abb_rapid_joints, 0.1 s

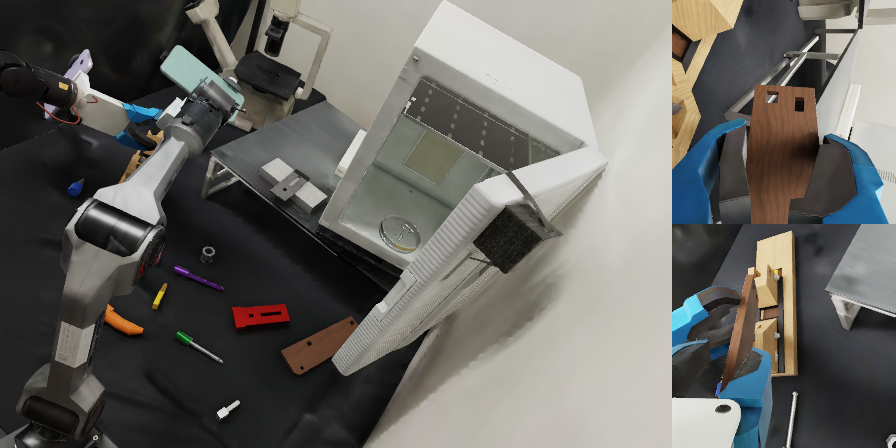R joints 20 106 -111 25 65 131, 453 2 231, 44 50 -74, 41 -85 -33, 37. L joints -16 91 -69 -8 17 57, 504 65 177, 82 -32 -47, 43 -17 88, 54. Camera -174 -509 867, 74 13 -66, 47 -80 37
T_ROB_R: MoveAbsJ [20.1,105.8,-111.4,24.5,64.5,130.7], vmax, fine, tool0;
T_ROB_R: g_MoveTo 37.4;
T_ROB_L: MoveAbsJ [-16.2,91.0,-68.8,-8.1,16.6,56.5], vmax, fine, tool0;
T_ROB_L: g_MoveTo 54.2;

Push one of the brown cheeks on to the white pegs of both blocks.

T_ROB_R: MoveAbsJ [20.3,106.2,-111.7,24.5,65.8,131.1], vmax, fine, tool0;
T_ROB_R: g_MoveTo 36.4;
T_ROB_L: MoveAbsJ [-15.6,90.8,-68.3,-11.0,16.0,59.1], vmax, fine, tool0;
T_ROB_L: g_MoveTo 43.4;
